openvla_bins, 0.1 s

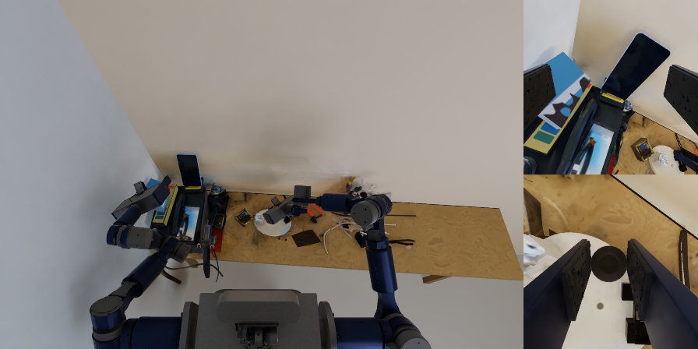R 52 152 1306, -27 9 96, 82 -49 28, 27. L -368 38 1016, 2 -38 92, 89 -41 -19, 86. Camera 1294, 1 -49 -87

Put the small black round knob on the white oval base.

129 131 133 128 128 128 0 128 128 128 128 128 128 255
